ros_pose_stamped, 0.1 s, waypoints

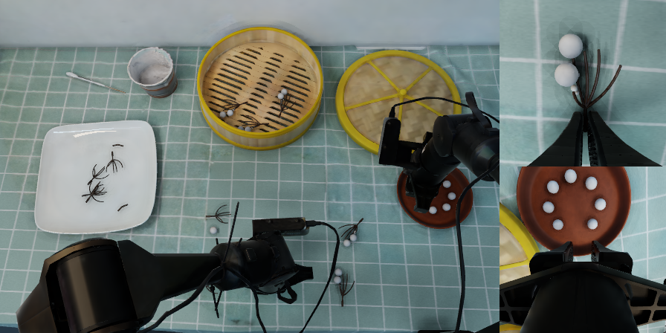R 291 -277 52, 1 0 -100, -97 25 -1, 23. L 121 -9 13, 0 1 -100, 5 -100 -1, 2. Camera -1 0 855, 38 3 -92, 1 -100 -3
right_pose: {position: {x: 0.2911, y: -0.2769, z: 0.0522}, orientation: {x: -0.613, y: 0.790, z: -0.003, w: 0.002}}
right_gripper: {position: 0.0234}
left_pose: {position: {x: 0.1214, y: -0.0086, z: 0.0125}, orientation: {x: -1.000, y: -0.026, z: -0.002, w: 0.003}}
left_gripper: {position: 0.0016}

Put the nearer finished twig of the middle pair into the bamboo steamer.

right_pose: {position: {x: 0.2905, y: -0.2761, z: 0.0522}, orientation: {x: -0.615, y: 0.788, z: -0.004, w: 0.001}}
right_gripper: {position: 0.0226}
left_pose: {position: {x: 0.1264, y: -0.0085, z: 0.0375}, orientation: {x: -1.000, y: -0.022, z: 0.001, w: 0.004}}
left_gripper: {position: 0.0000}
